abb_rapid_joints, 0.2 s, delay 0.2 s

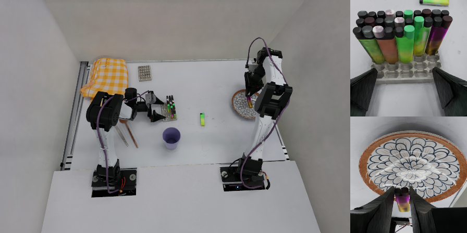R joints -15 137 131 -83 -5 -13, 421 -407 80, 2 10 -100, -3 -99 -10, 22. L joints -12 122 48 45 70 28, 361 74 27, 10 -98 -17, -99 -10 0, 90. Camera -153 38 917, 47 -3 -88, -4 -100 2
T_ROB_R: MoveAbsJ [-14.8,137.1,131.1,-83.2,-5.3,-12.8], vmax, fine, tool0;
T_ROB_R: g_MoveTo 21.7;
T_ROB_L: MoveAbsJ [-11.9,121.9,48.4,44.9,70.4,27.7], vmax, fine, tool0;
T_ROB_L: g_MoveTo 90.1;

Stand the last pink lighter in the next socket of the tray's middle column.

T_ROB_R: MoveAbsJ [-14.6,135.7,130.1,-82.7,-5.7,-12.9], vmax, fine, tool0;
T_ROB_R: g_MoveTo 7.1;
T_ROB_L: MoveAbsJ [-12.2,122.2,48.1,42.7,68.7,28.8], vmax, fine, tool0;
T_ROB_L: g_MoveTo 89.6;
